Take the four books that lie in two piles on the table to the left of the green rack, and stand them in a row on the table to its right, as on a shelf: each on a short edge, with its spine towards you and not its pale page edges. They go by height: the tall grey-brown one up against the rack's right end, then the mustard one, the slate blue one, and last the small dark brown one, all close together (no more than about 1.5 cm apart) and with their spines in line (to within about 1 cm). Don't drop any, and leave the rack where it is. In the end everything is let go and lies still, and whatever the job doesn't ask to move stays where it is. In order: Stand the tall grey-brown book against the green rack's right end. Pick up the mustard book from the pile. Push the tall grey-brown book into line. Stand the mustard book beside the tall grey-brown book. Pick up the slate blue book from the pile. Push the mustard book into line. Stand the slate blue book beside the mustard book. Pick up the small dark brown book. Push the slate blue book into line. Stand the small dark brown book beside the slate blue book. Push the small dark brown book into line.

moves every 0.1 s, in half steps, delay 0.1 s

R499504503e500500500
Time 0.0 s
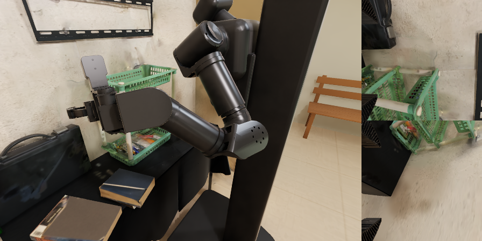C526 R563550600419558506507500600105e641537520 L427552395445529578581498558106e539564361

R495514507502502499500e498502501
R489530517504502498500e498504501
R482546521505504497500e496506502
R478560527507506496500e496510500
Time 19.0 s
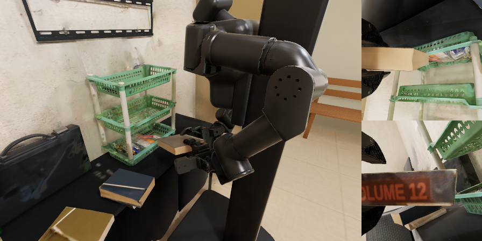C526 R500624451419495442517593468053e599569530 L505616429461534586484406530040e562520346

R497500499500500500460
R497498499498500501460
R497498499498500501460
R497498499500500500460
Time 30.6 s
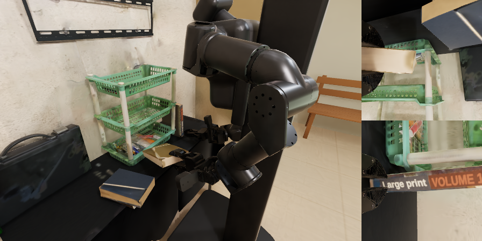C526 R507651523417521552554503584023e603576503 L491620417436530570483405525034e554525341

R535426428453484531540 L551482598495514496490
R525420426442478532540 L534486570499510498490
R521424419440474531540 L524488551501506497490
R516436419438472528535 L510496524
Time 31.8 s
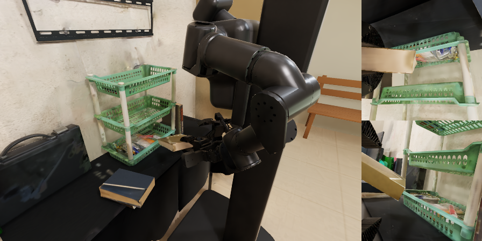C526 R517627479404505473501599515105e617559531 L501617436445534576483406530034e556526343

R487486453443458491500
R485490463454462490500
R484496474465468489500
R486494478474478493500
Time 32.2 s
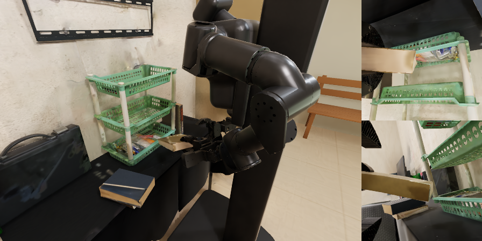C526 R517625469415497447511597477105e609558539 L501617436444534576483406530034e556526343

R486498487484484495500
R492500493492492497500
R494500501
hold
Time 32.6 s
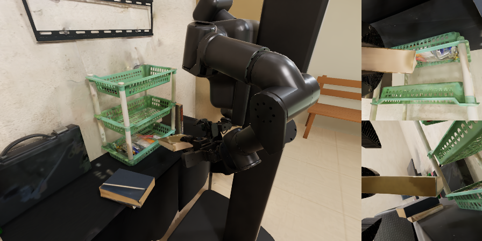C526 R515625467421494440517593469105e604560540 L501617436445534576483406530034e556526343

hold
hold
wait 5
R483500489500500500484
R464500478499498498484
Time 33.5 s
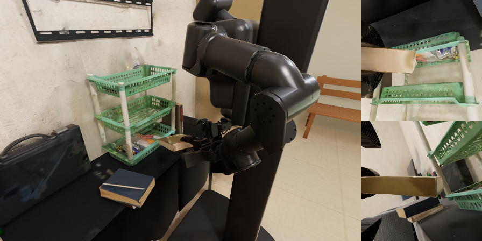C526 R515625466421494440517593468104e603561540 L501617436445534576483406530034e555526343

R446498465499498498472
R436498464499500498479
R437496461498502501484
R439496462501502502492
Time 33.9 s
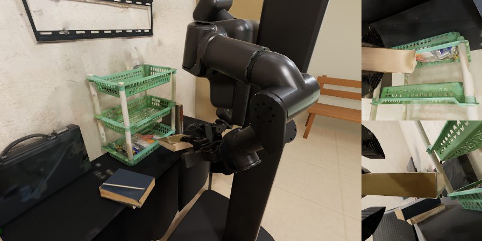C526 R504625459421494439518593467076e599565536 L501617436445534576483406530034e555526343

R449496468500500500494
R457494473
R475500486500500500460
R486500494500502500460
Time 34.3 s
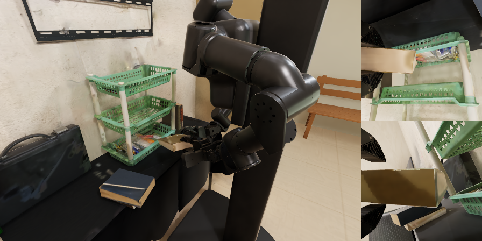C526 R495624452421494439518593467064e594569532 L501617436445534576483406530034e555526343

R495502503502502499460
R496500502502500499460
R499500503500500500464
R499502503500500500464
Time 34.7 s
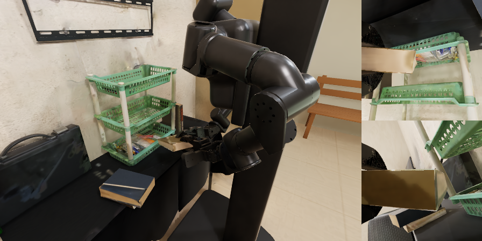C526 R494624451421494439518593467037e593570531 L501617436444535576483406530034e555526343

R499502503500500500464
hold
hold
L500500500500500500531
L502500499500500500531
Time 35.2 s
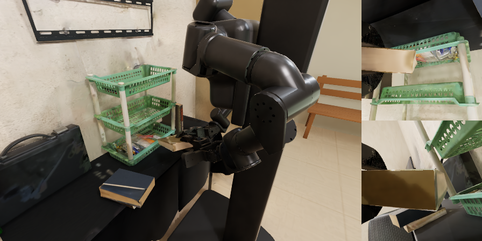C526 R494624452421494439518593467037e593570531 L501617436444534576483406530035e555526343

L501500497500500500528
R499492498 L505506493497500499511
R498490496 L516500478
R498492496 L526494464
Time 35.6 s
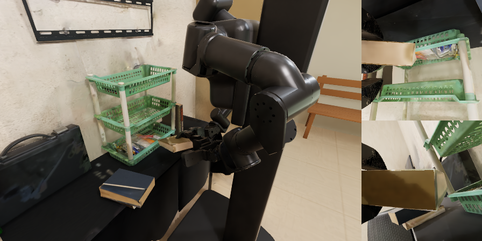C526 R494625452421495439519593468037e594570531 L502616436444533576484406529064e556525343

R505494506505504504490 L518498434499490498540
R512496514511508508490 L507502413499480498540
R526500529523514513490 L471532393498464496533
R534502539529518516490 L437556384500450496515
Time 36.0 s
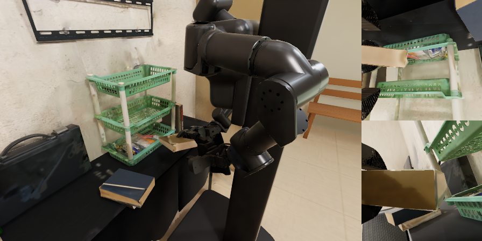C526 R496625455419495442513596474037e597569532 L503615423436532570481405525096e557520343

R546504553537524519490 L418572387499448498500
R551504559547528521490 L418578394502450499500
R556506563550530519490 L429574415503458501500
R555506562549530517490 L441568434501468502500e481568516
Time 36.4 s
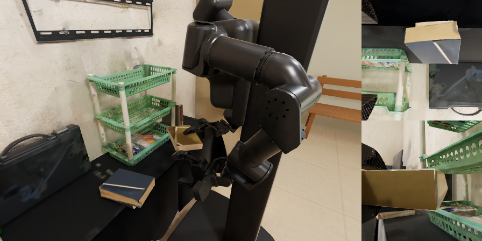C526 R504625467410498456496600504037e608565530 L488628401416532544472405514106e561529348

R553508563551530512490 L459552456500478500500e472550503
R551512564552532509490 L474538473499488498500
R552514565553532506490 L491520487499494498500
R550514562554534504490 L498510492
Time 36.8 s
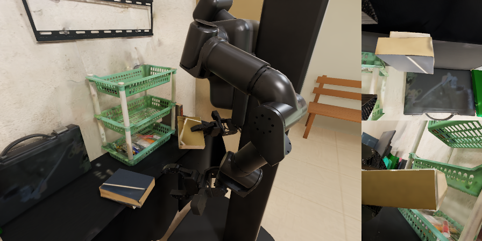C526 R513626481403501477491590543037e617562524 L480637394410531532470405509106e558538350

R547512564554534499490 L502506495e481502485
R542512564554534495490 L503504494e477502483
R537512571553536493490 L504504500
R530512575552536491490 L504504498
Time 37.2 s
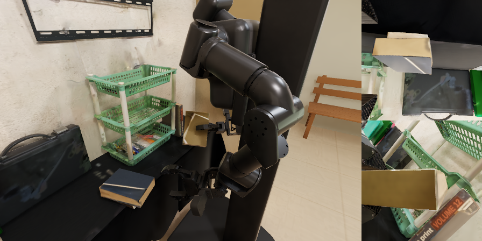C526 R521628494400507503507566575037e621563515 L480637393410531531471405509106e555538349

R524512580552538487490 L502504495
R519510587550540483490e515498447 L501502497
R513510590546540480490e520494451 Le479502486
R513510595543542475490 Le479502486
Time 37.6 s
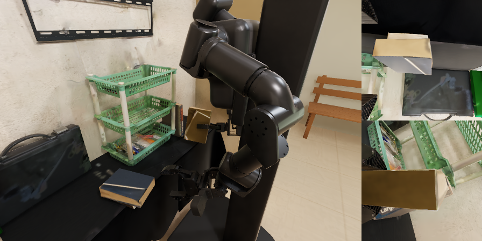C526 R525631509406511532533533588037e623565505 L480637393410531531470405510106e555539349

R509504583536536479490 L500498504
R504498568527530483490
R502500546518522486490
R501496531511514492490
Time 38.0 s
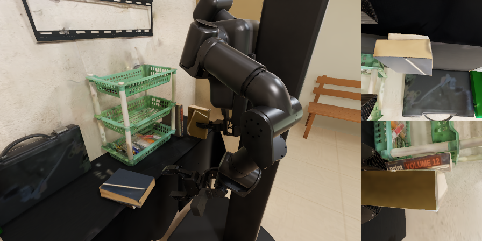C526 R526633524418515555556504583037e625564499 L480637393410531531470405510106e553539347

R500494513506508499490
R503494505
R503496501
R502496504
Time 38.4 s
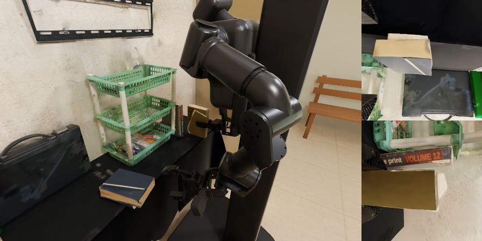C526 R526633526421515559560500580037e625564498 L480637393410532531470405510106e553539347

R501496502
R501494502
R501496502
hold
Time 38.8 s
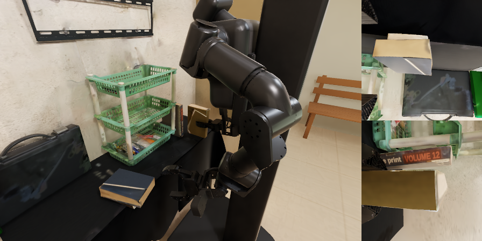C526 R526633526421514560560500580037e624564497 L480637393410531531470405510106e553539347

hold
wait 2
R482506509 L490510498500500509494
R466512518501500497490 L480518497501500515494
R448518525 L464540492503500528482
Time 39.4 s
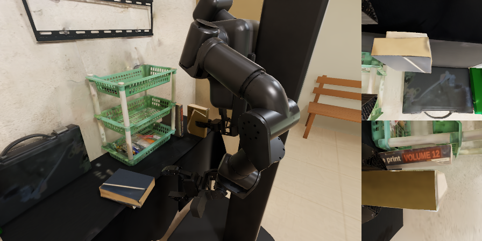C526 R524634528421514560561499580037e623565498 L478638393409527531474404509104e552542349

R440518527497500499490 L452550487504502538484
R438512523 L445552490501500533482
R443506516 L446544496501500524489
R451506510 L447526507500500513493
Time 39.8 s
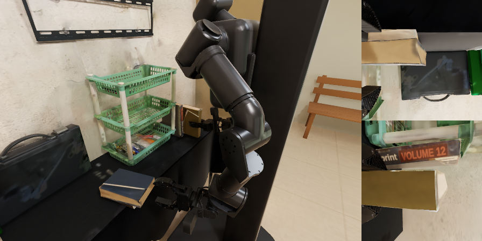C526 R513637533422516560561499579037e617569500 L469646391406504532498400506084e544559358

R457508509 L448516513
R476512506 L459506512e470512500
R489514501 L468502508e475506495
R499510498 L485500510
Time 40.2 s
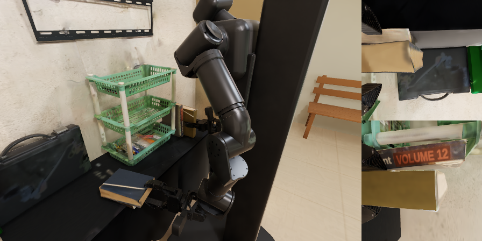C526 R507638535422515560561499579037e613572500 L460649392405501532502400507080e537565362

R498504496 L496502505
R498504496
R498504496
R498504496
R498504496
R500504496
R500502496
R501502497
R501502497
